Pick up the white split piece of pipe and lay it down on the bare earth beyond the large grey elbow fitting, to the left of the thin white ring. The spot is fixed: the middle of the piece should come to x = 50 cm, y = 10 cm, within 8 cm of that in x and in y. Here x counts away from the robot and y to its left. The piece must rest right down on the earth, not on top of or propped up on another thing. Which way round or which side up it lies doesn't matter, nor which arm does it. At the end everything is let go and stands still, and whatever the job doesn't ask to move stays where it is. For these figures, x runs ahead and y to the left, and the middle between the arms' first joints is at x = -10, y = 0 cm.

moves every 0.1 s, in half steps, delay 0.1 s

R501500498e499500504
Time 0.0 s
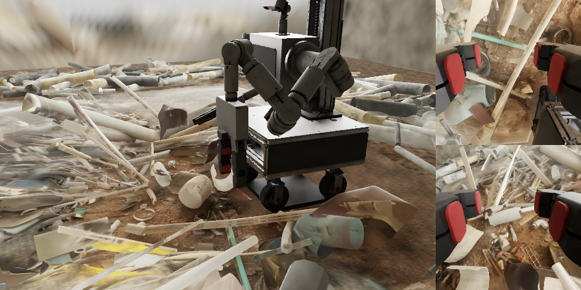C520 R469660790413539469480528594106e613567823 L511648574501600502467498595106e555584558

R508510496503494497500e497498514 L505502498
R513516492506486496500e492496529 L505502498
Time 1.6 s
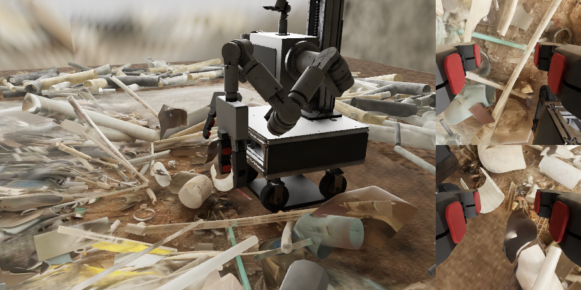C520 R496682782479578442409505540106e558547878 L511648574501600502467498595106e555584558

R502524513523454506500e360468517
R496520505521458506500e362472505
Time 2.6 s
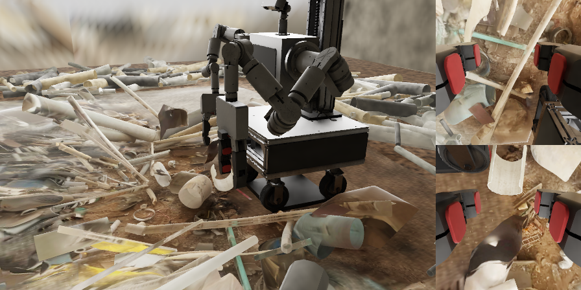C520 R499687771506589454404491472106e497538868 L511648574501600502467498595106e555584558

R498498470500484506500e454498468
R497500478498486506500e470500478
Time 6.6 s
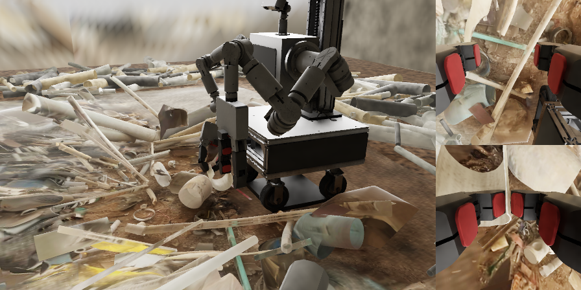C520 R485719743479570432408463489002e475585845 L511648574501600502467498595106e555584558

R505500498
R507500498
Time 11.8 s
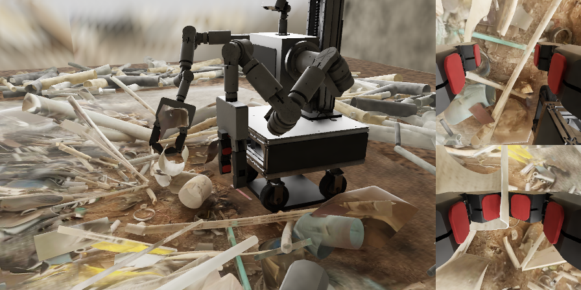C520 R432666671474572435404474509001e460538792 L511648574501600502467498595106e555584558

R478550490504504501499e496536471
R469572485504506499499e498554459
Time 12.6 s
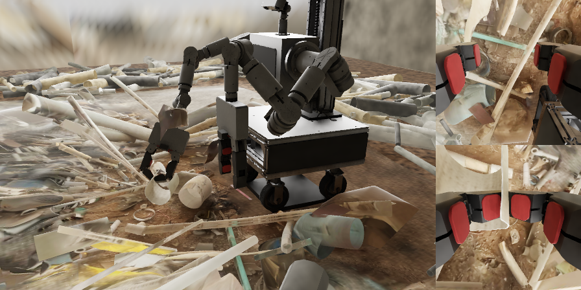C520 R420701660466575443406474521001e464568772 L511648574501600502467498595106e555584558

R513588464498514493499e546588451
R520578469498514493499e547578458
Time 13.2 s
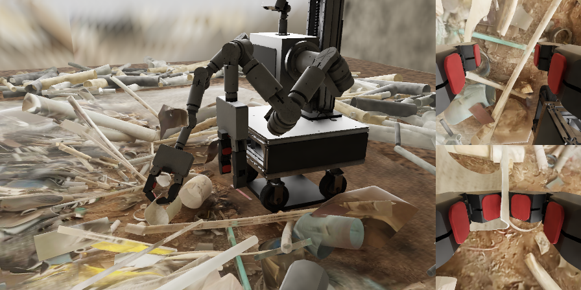C520 R425723652463576446408481535001e477589761 L511648574501600502467498595106e555584558

R505508498e508508496
hold
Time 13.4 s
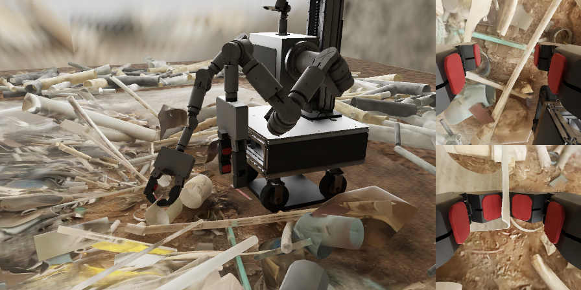C520 R425723651463575446409480535001e478590760 L511648574501600502467498595106e555584558

hold
hold
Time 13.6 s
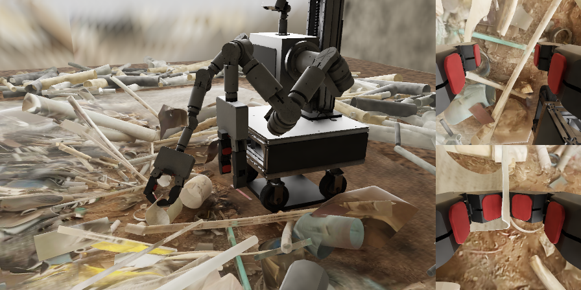C520 R425723651463575446408479534001e478590760 L511648574501600502467498595106e555584558

hold
R500502500501502498540
R500502500501502498540
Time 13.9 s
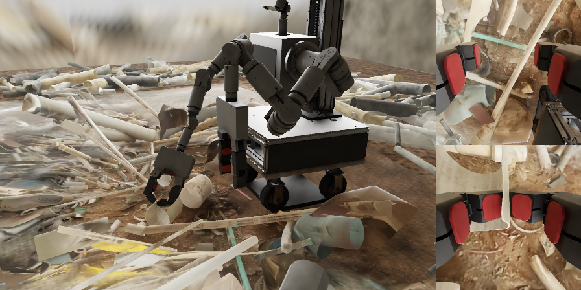C520 R425723651463576446409480535005e479590760 L511648574501600502467498595106e555584558

R500502500500500500540
R500504500500500500540
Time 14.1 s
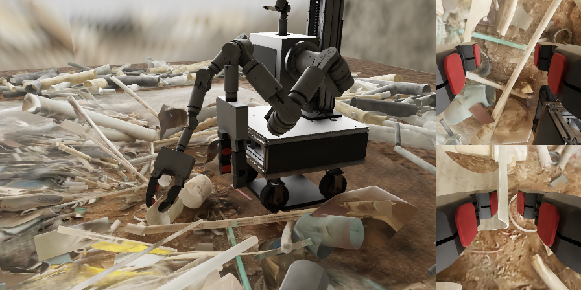C520 R425723651463576446409481535040e479590759 L511648574501600502467498595106e555584558

R493498502500500500540
R485490505500500500529
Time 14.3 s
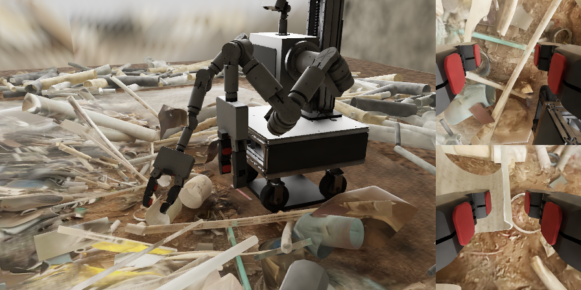C520 R425723651463575446409481536088e479590760 L511648574501600502467498595106e555584558

R483486507500500500521
R482486508502500501505
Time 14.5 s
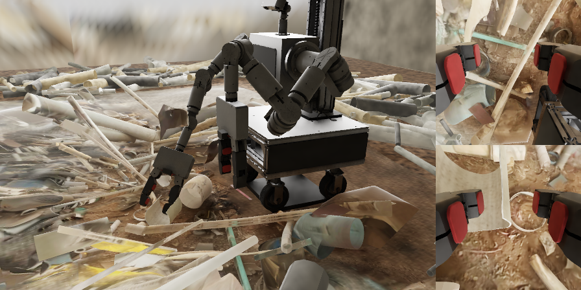C520 R423722652463576446409481536106e478589760 L511648574501600502467498595106e555584558

R490492505
hold
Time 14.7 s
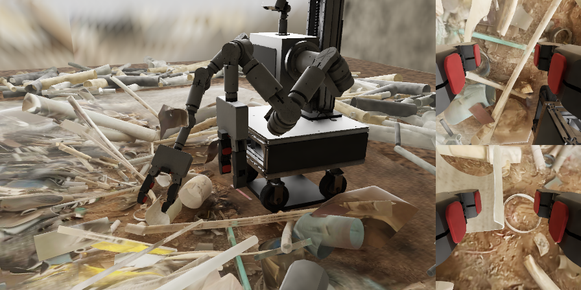C520 R421720652462575446409480535106e477588761 L511648574501600502467498595106e555584558

hold
hold
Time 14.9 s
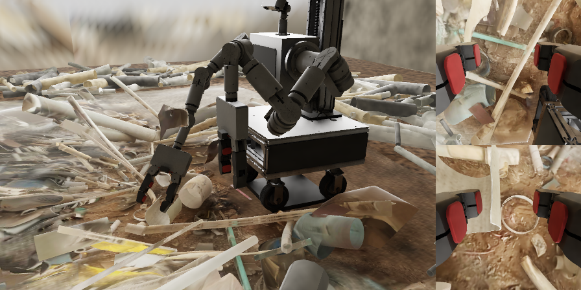C520 R421720652463576446409480535106e477588760 L511648574501600502467498595106e555584558

hold
hold
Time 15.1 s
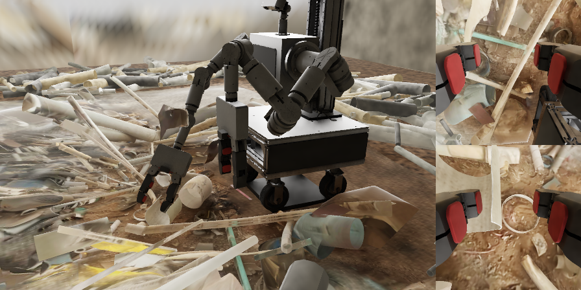C520 R421720652463576446409480535106e477588760 L511648574501600502467498595106e555584558

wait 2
R500492500e494494504
R501472498500494500500e478474513
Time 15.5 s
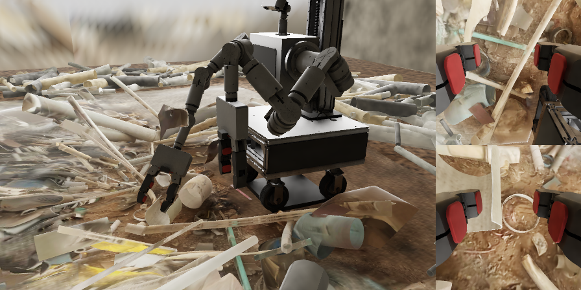C520 R422720653463576447408480535106e476587761 L511648574501600502467498595106e555584558

R502446501500488500500e462446522
R501418504500484500500e452422532
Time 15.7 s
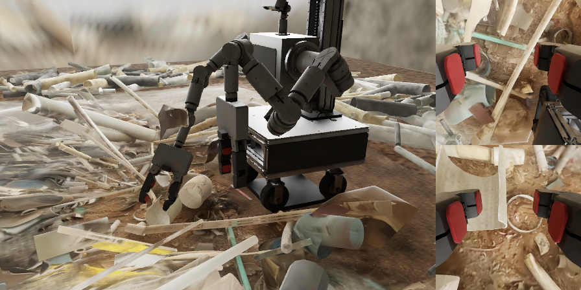C520 R423715652466576445407481531106e473582763 L511648574501600502467498595106e555584558

R505402510499482502500e452406540
R514398516499482502500e459402543
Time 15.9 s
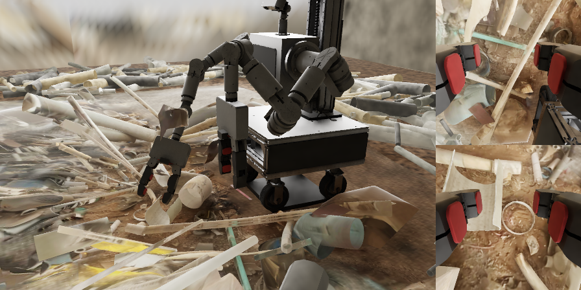C520 R424705653470576442405481525106e468573767 L511648574501600502467498595106e555584558

R519402518501484503500e468406542
R519420518501488503500e479424535
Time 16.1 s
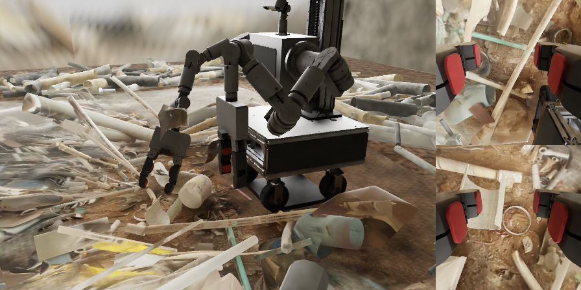C520 R427694655473576441404480518106e464563771 L511648574501600502467498595106e555584558

R513450511500494500500e489454524
R503478503e496482511
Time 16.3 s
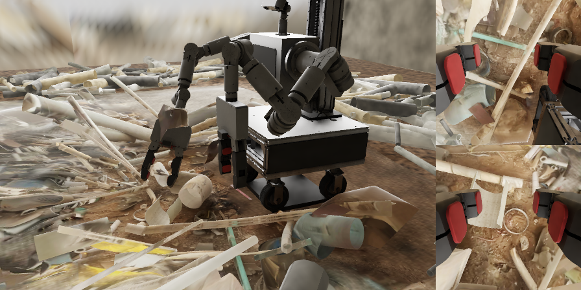C520 R428688656474576440403479515106e463557773 L511648574501600502467498595106e555584558

R497496501
R500500500
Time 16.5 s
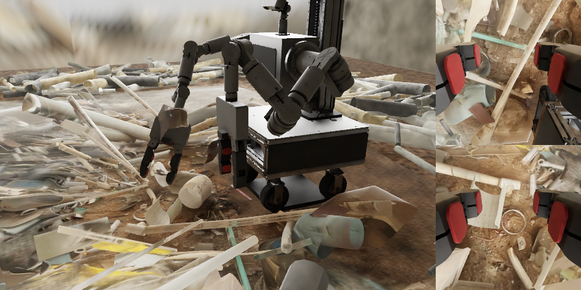C520 R427687656474576440403479515106e462556774 L511648574501600502467498595106e555584558

hold
hold
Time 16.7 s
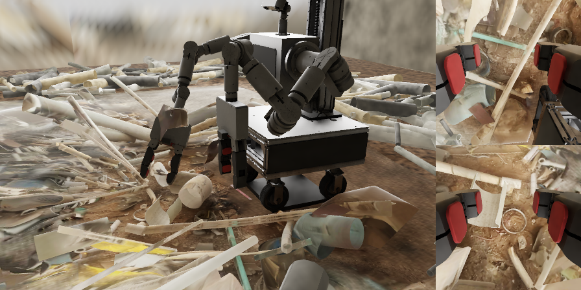C520 R427687657474576440403479515106e462556774 L511648574501600502467498595106e555584558

hold
hold
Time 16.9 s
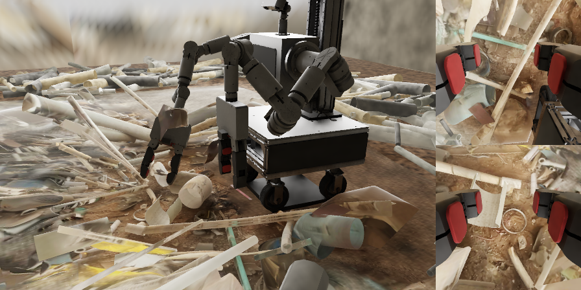C520 R427687657474576440403479515106e462556774 L511648574501600502467498595106e555584558

hold
hold
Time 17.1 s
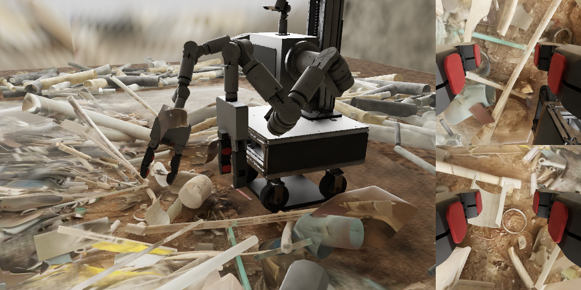C520 R427687657474576440403479515106e462556774 L511648574501600502467498595106e555584558

hold
hold
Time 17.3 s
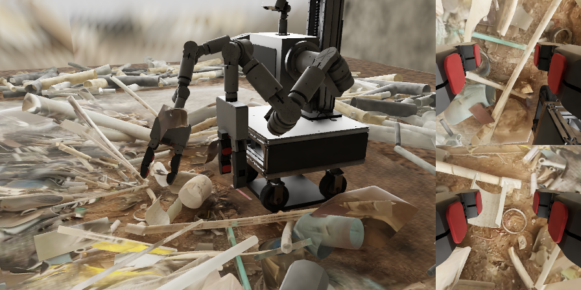C520 R427687657474576440403479515106e462556774 L511648574501600502467498595106e555584558

hold
hold
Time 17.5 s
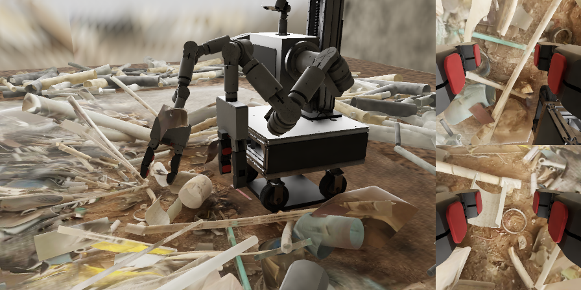C520 R427687657474576440403479515106e462556774 L511648574501600502467498595106e555584558

hold
hold
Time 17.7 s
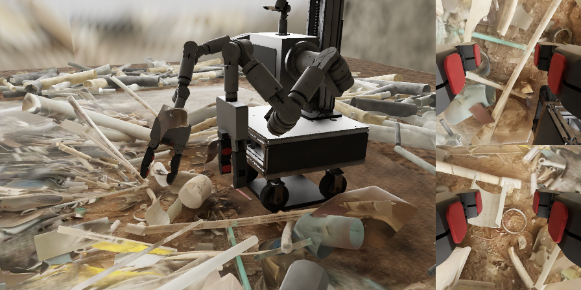C520 R427687657474576440403479515106e462556774 L511648574501600502467498595106e555584558

done
